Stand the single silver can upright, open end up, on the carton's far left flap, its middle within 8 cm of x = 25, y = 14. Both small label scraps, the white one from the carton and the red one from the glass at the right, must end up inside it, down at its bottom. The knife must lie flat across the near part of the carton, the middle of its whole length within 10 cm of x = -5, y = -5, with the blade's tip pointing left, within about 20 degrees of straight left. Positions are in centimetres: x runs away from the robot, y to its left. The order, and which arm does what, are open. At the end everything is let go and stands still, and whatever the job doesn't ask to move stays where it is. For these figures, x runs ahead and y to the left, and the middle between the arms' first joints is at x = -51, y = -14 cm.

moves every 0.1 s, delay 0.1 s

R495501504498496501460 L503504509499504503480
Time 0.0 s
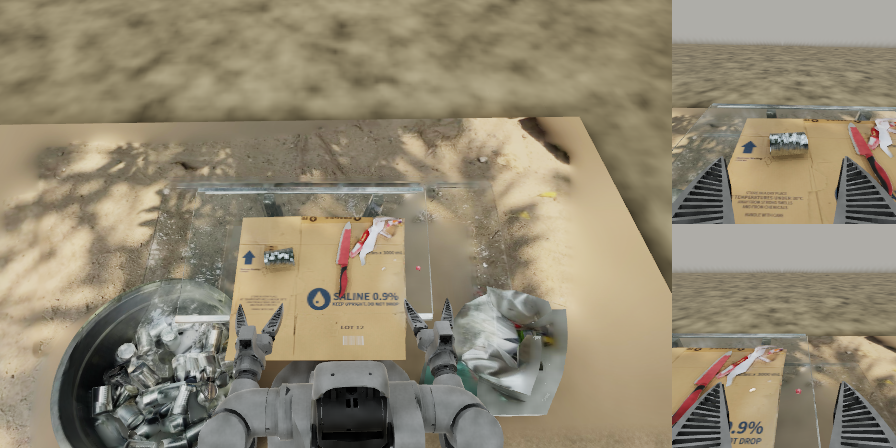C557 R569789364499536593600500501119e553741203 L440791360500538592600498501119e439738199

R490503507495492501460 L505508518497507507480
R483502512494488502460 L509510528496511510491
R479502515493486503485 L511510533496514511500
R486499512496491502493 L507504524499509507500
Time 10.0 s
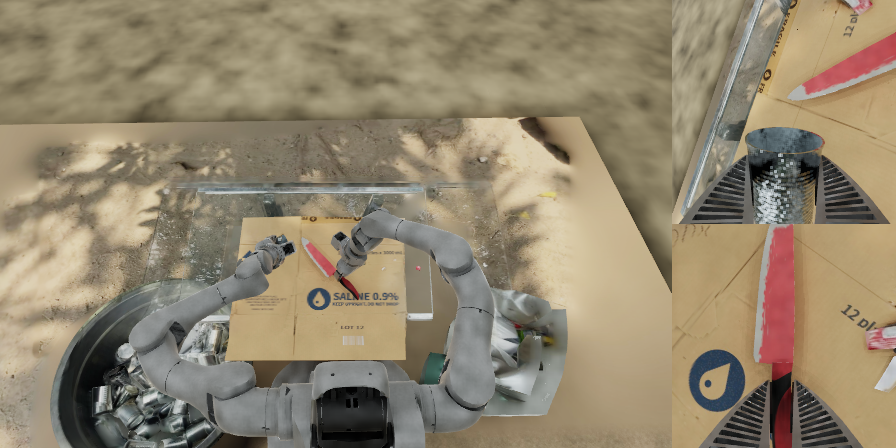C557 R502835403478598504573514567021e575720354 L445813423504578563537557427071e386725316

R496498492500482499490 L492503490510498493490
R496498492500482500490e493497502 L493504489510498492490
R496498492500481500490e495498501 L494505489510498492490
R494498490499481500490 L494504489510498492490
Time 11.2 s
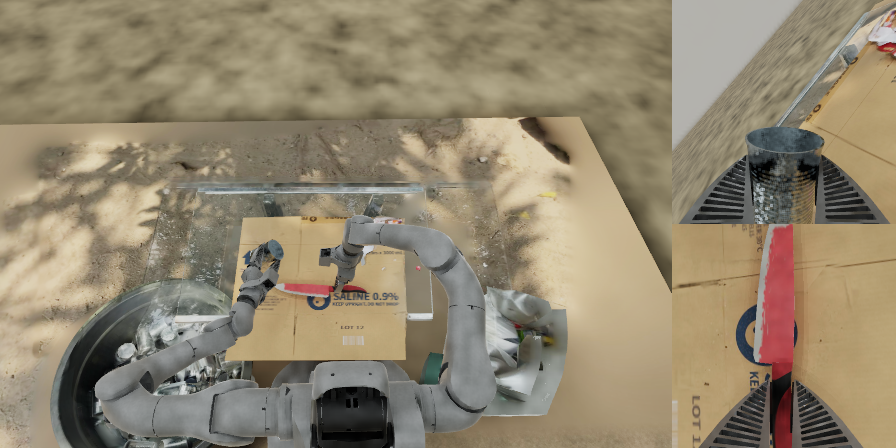C557 R499836393483598487505514599021e568715356 L439809417516535592564568464071e378725291

R499510500e499512498 L498500498504499498490e501513490
R499509498499499500490 L500508493501499498490
R499506499 L499504496501500498490
R498506500 L499498500503500498490
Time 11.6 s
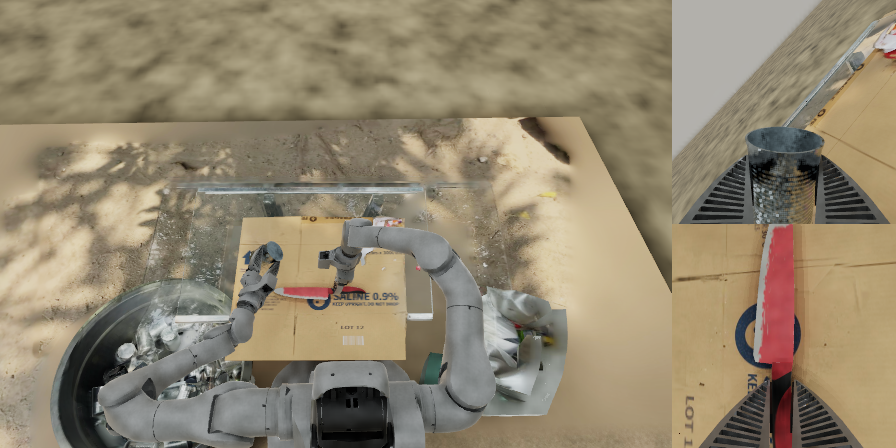C557 R498839392483598486501514599021e566718356 L439809416516530594567567467071e379729288

R499506500501499501490 L498499500e501510491
R499506500 L500501499502499499490e501512490
R500505500500499500490 L500508494
R500503501 L499504497
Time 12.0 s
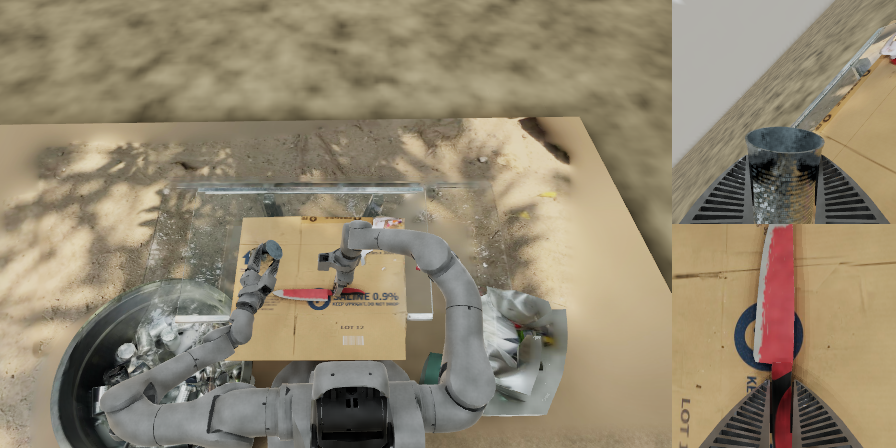C557 R498841392483598487500514599021e566719356 L438808416516526595568567470071e379731286

Le500503496
Le500504496
L501505498
L500504499
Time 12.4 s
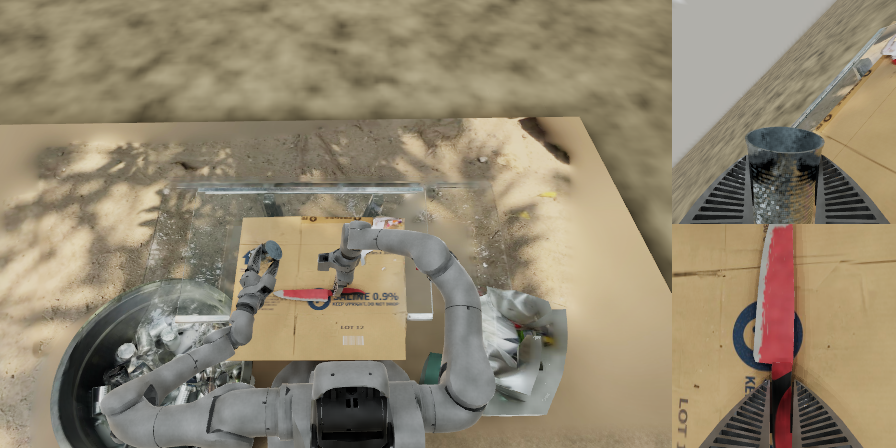C557 R498842392483598486500514599021e566719356 L438808416515526595568567471071e379732285

hold
hold
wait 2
R500500500500500500516 L510501499501500499490
R500500500500500500516 L519503498
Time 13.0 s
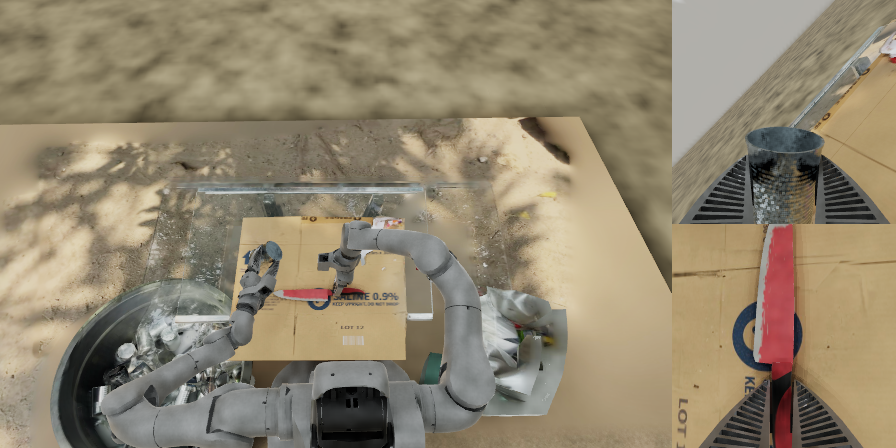C557 R498842392483598486500514599021e566719356 L439809416516526595568567471071e380735285

R500485500500500500515 L528504499
R501470500 L533501500
R500475501 L523499501e508522494
R513486506501502499500 L519498501e508519494
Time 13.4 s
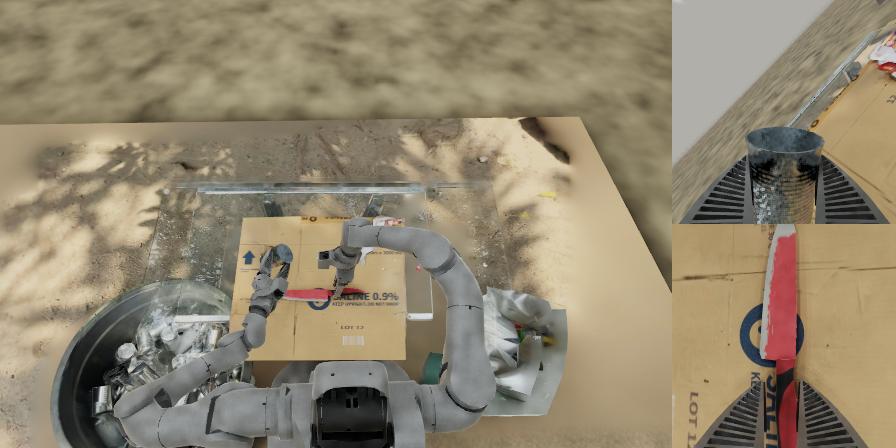C557 R498836392484598487499513599035e568716356 L448810415516526595568567471071e382742284

R527492509501503499500 L521504497
R535493512501504498500 L526504497
R535496514502504498500 L525500500
R535499513502503498500e521501496 L524500501
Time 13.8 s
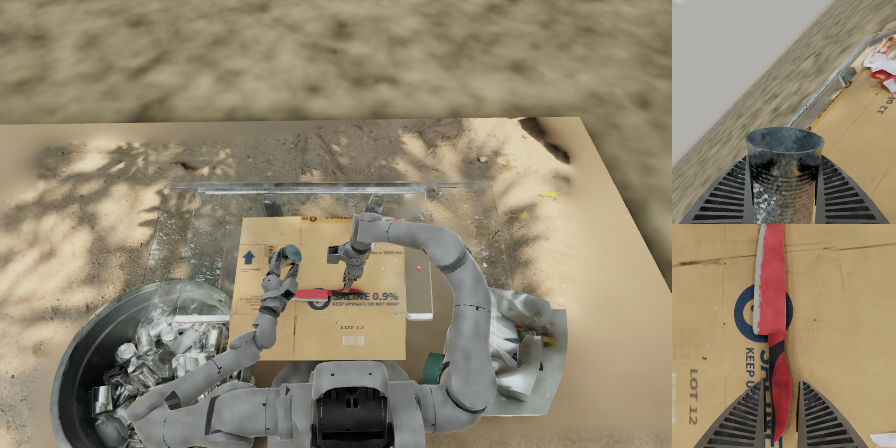C557 R510833396486598488503512599035e574712355 L458812415516526595568567471071e386751284

R535501513502503498500e520504495 L524500501
R524502506500503499500 L516498501
R524502506500503498500 L516498501501501499490
R531503509501503498500 L519499500
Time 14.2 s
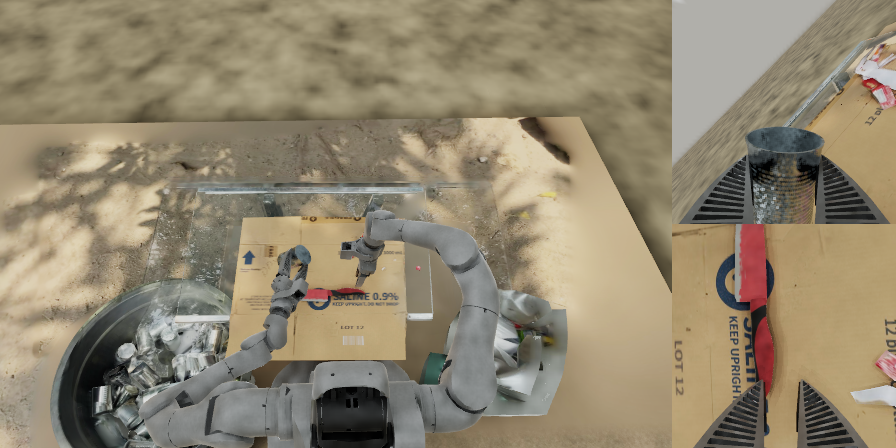C557 R521834400488599490507510599035e581712354 L465813415516525595568567470071e390756285

R536502512502503498500 L522501500
R524500509 L515500500e511514499
R523500509501502499500 L515500501e512514499
R529501511501503498500 L520504498
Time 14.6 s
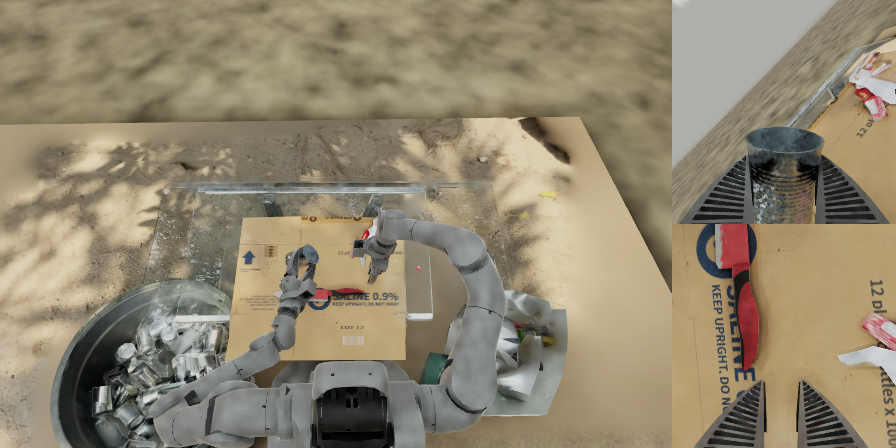C557 R532835404490599492510509599035e585712353 L472813415517525595568567471071e394761286

R536501514502504497500 L524504498
R523500509502502499500e511504495 L515499501
R524500509501502499500e511506495 L514499501
R530503508500503498500 L518501500
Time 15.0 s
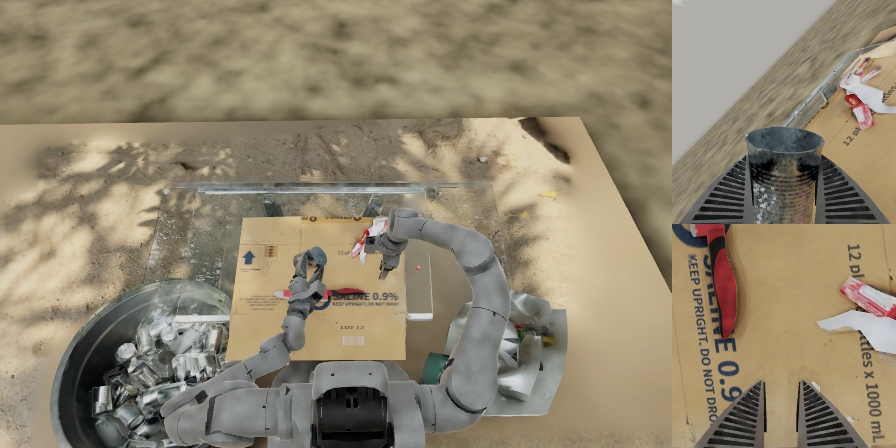C557 R544836408492600495513506599035e589712351 L479815414517525595568567470071e399766288

R536503512501504498500 L522501500
R524502507501503499500 L515499502
R524502507501502499500 L515499501
R530502510502502498500 L518500500
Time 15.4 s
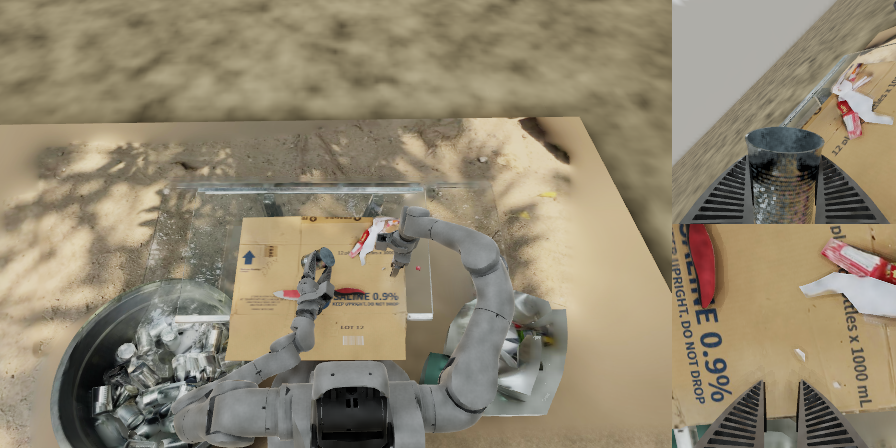C557 R554837412494600496517505598035e592714350 L486816414517525595568567470071e403770289

R536503512502504497500 L522501500
R524502508501503498500 L514499501
R524502507501502499500 L515499501
R529502509501502499500 L518500501
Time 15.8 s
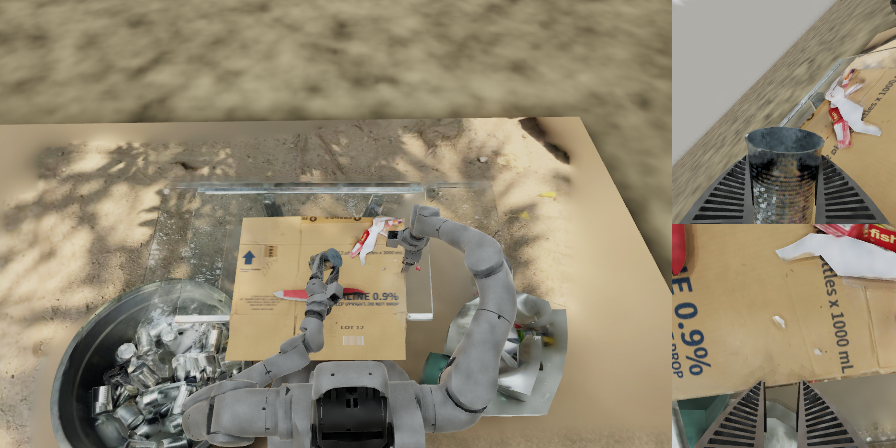C557 R565837416497600498520502598035e594715348 L493817414517525595568567470071e408773291

R532502510501503498500e506510495 L519501500
R525502508501503498500e504510496 L515499501
R517509503 L513500501
R511512502 L512499501
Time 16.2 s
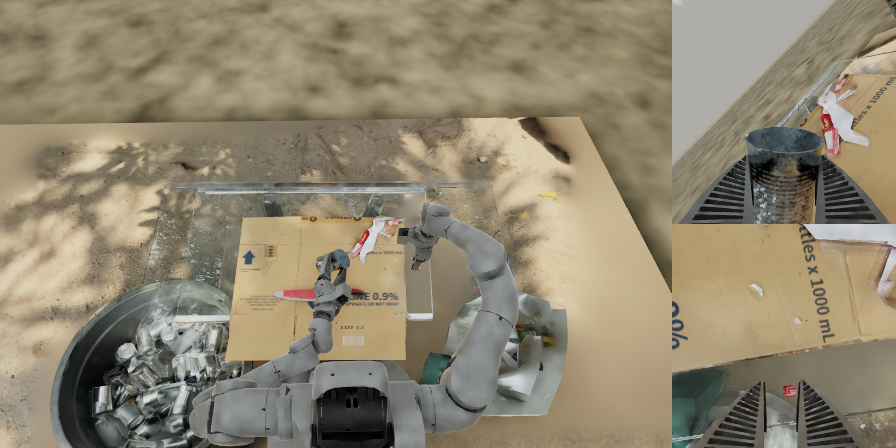C557 R577839419500600500523500597035e596718347 L500818414517525595568567470071e414776293

R506511502 L511499500
R503509502 L509499500e509505498
R502507502501501500500 L507499501e507504497
R502506501 L506502499500501500490
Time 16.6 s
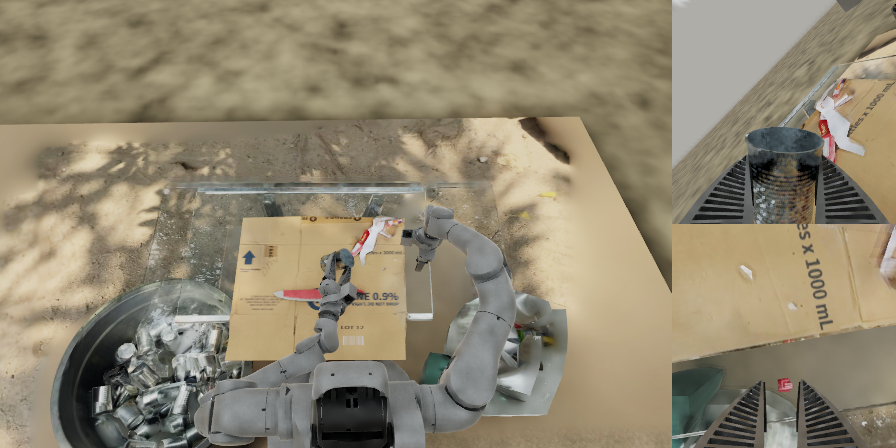C557 R579843420500600500524500597035e596721347 L504817414517525595568567471071e417777294

R502505502 L505502499
R502504503 L506501499
R501504503 L506499500
R501504502 L506499500
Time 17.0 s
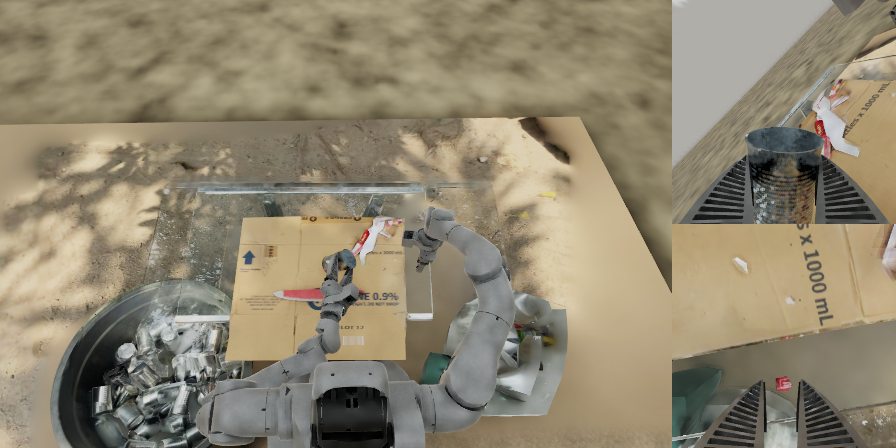C557 R580845420500600500524500597035e595722346 L505818414517525595568567470071e419778294

R500503502 L504499500
R499501502 L502499500
R498499501
R498499501
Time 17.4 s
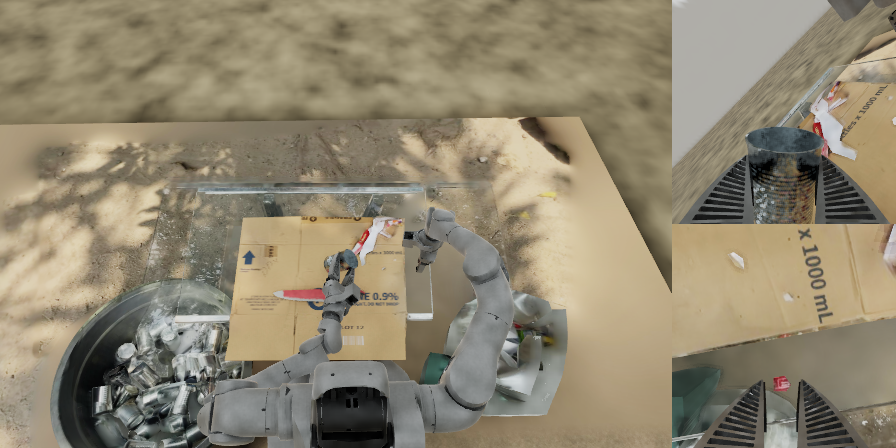C557 R581846421500600500524499597035e595723346 L507818413518525595568567470071e419778294

R498499501
hold
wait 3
R500502501
R499503501500499499500
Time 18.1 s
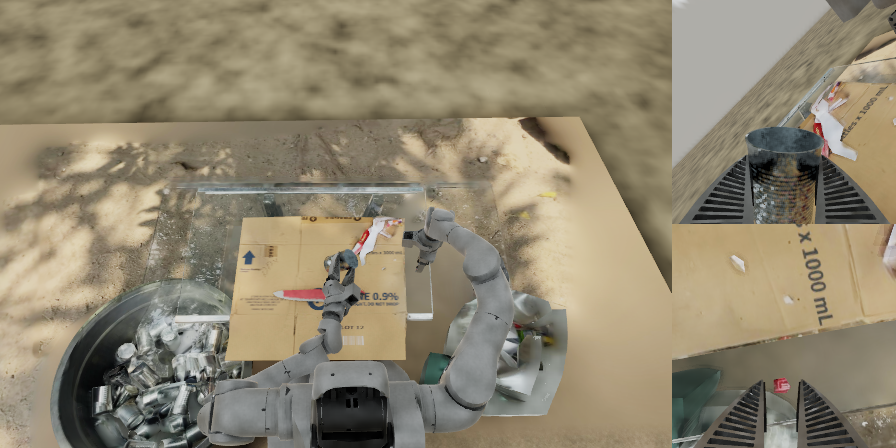C557 R580846421500600501525499597035e595723347 L507818414518525595568567470071e420778294

R499504501
R499505500
R500505499
R500504499
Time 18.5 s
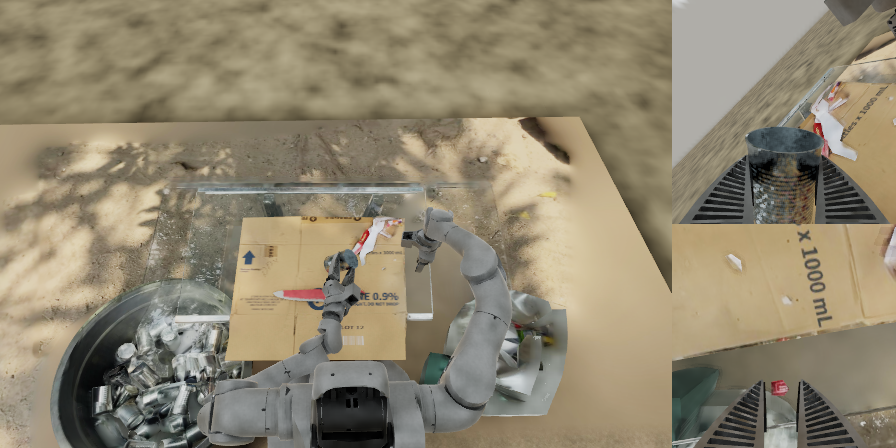C557 R580847421501600501524499597035e594724347 L507818414518525595568567470071e420778294

R500503500
R499503500
R499502500
R499502500
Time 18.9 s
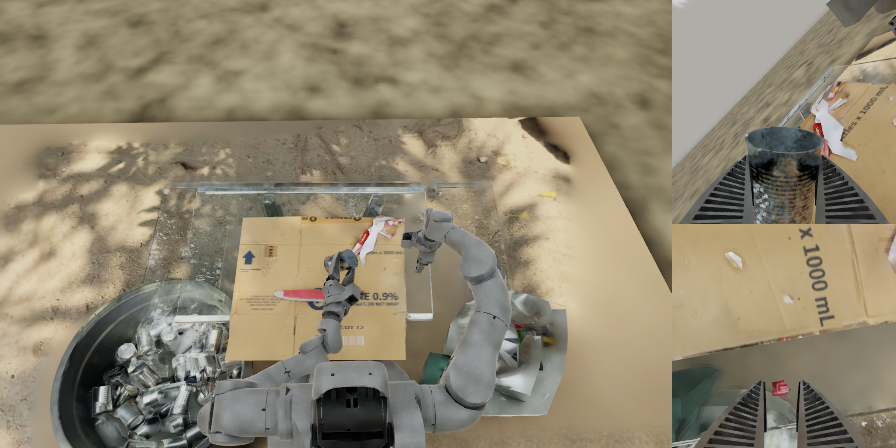C557 R580847421501600500524499597035e594725347 L507818414518525595568567470071e420778294

R499502500
R499502500
R499502500
R499502500
R499502500
R499502500
R499502500
R499502500
R499502500
R499502500
R499502500
R499502500500500500480
R499502500500500500480
R499502499500500500491
R501499500
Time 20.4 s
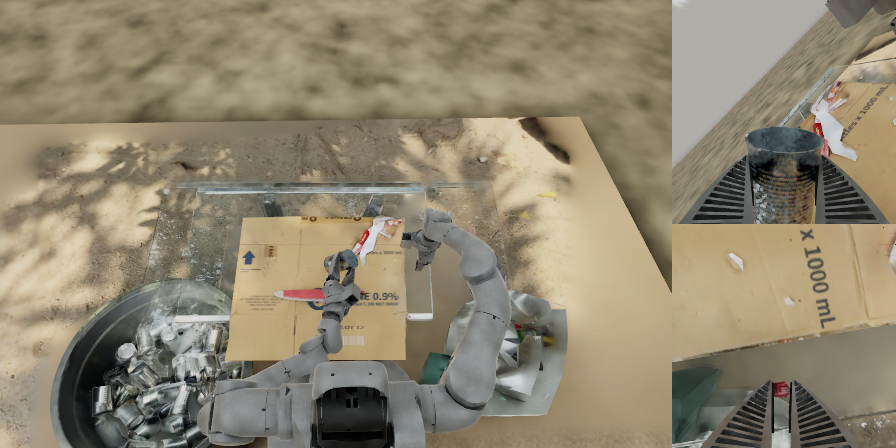C557 R580848421501600500523499597017e594725347 L507818414518525595568567470071e420778294

hold
hold
R502499501
hold
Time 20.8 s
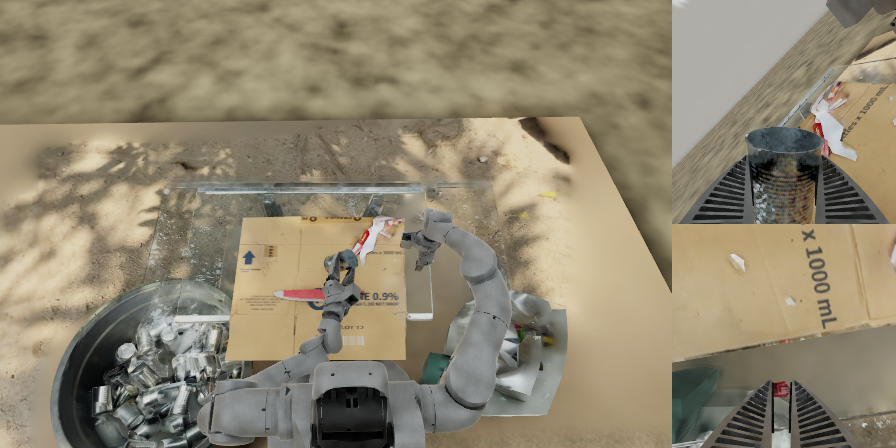C557 R580847421501600501524499597018e594724347 L507818414518525595568567470071e420778294

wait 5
R499497500
R499494500
R499481500501497502500
R500469500501493504500
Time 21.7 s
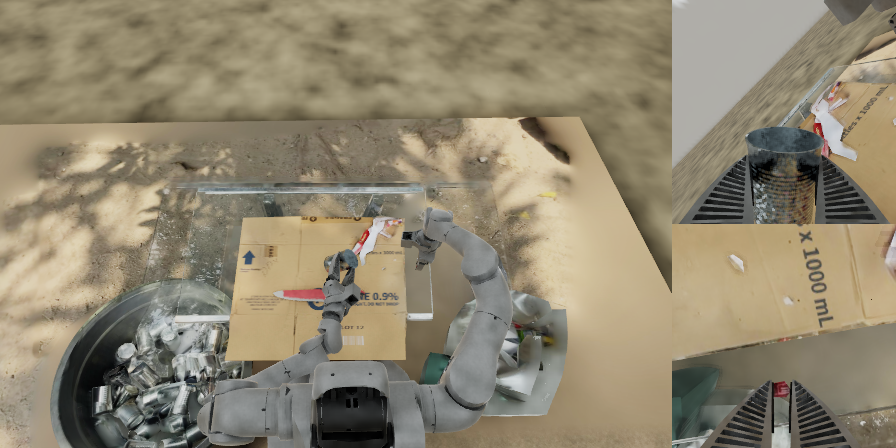C557 R580845420500600501522499597018e596721346 L507818414518525595568567470071e420778294

R492456502502491505500
R484450501502491505500
R474461499502492505500
R470474499502493504500
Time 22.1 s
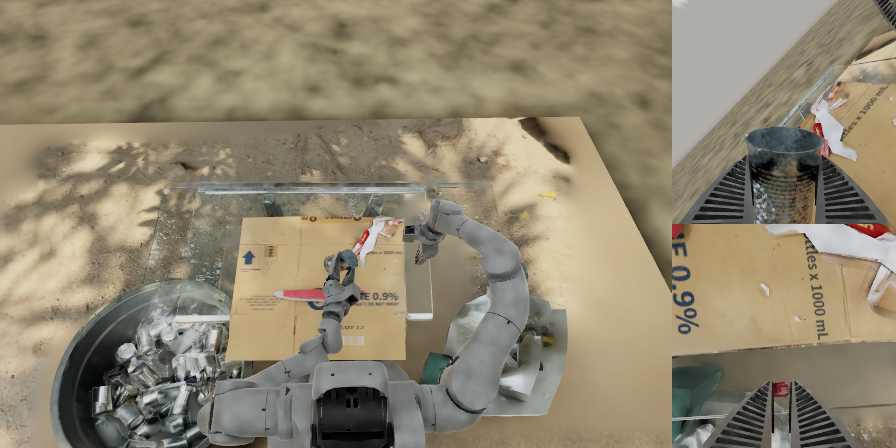C557 R574828420493600502511498599018e602712344 L507818414518525595568567470071e420778294

R467481497502494503500
R466482499502494503500e501497500
R464483498501494503500e500500500
R468488493500494503500
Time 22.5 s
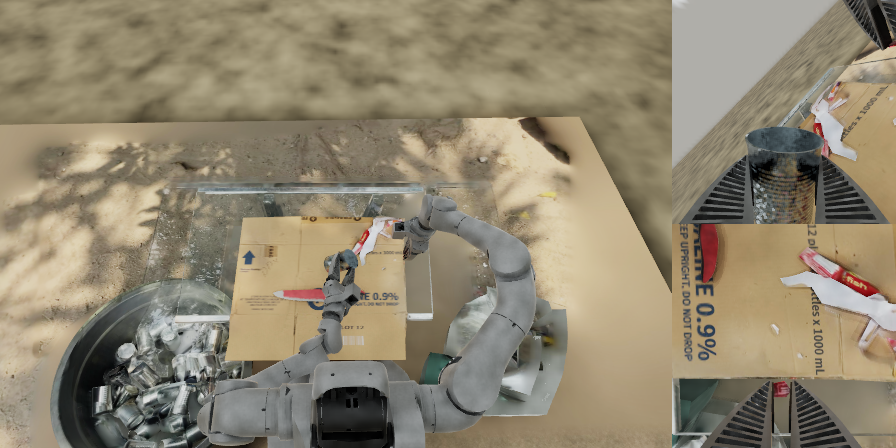C557 R560821419488599504503496600018e603708344 L507818414518525595568567470071e420778294

R467488493500494503500
R466484496501494503500
R464483496501494503500
R463484496501494504500
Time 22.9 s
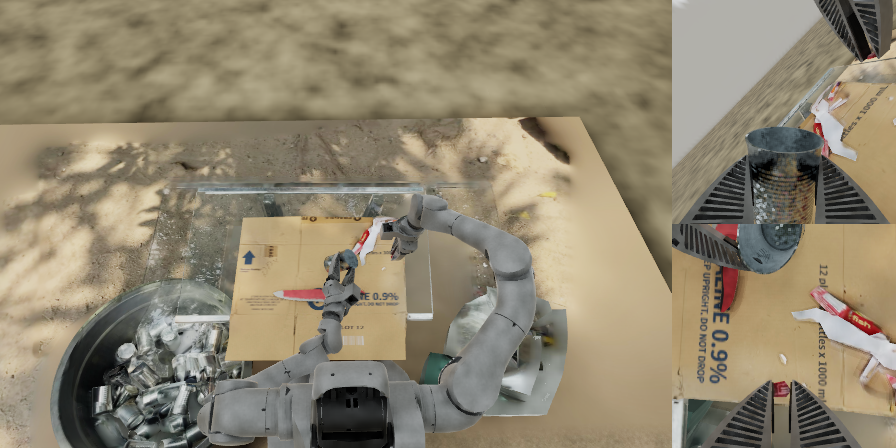C557 R548816416484599504495496600018e602706345 L507818414518525595568567470071e420778294

R463484496502494504500
R463484496502494504500
R463484496501494503500e493501505
R463484497501494503500e491503506
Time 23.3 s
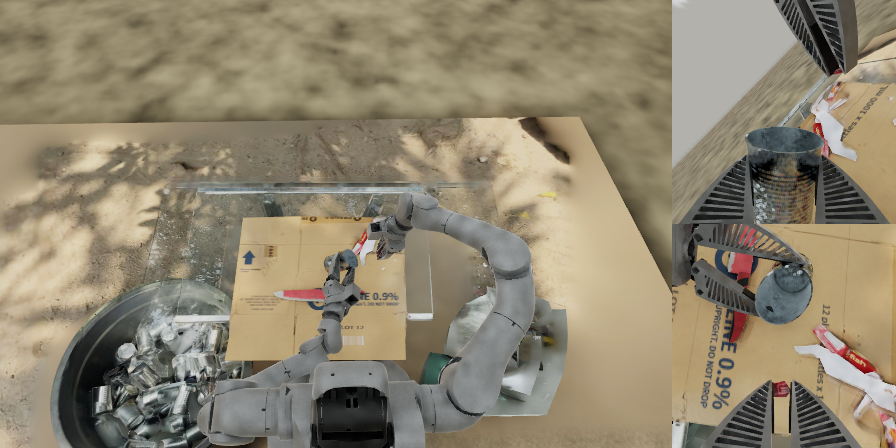C557 R535810415480598505488493599018e600704346 L507818414518525595568567470071e420778294

R469490493500494502500
R481494495500496502500
R483494496500497502500
R481493496500497502500
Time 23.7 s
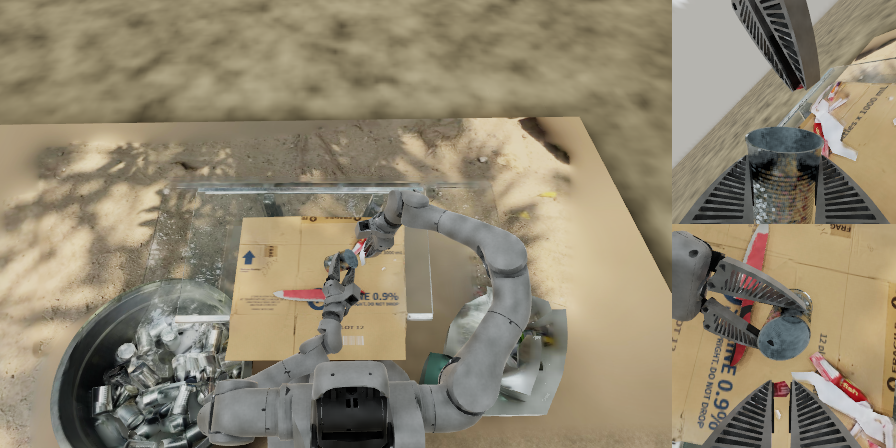C557 R525806414476597504482491598018e597705348 L507818414518525595568567470071e420778294

R480492496500496502500
R484493497500497501500
R487494497
R489495497500498501500
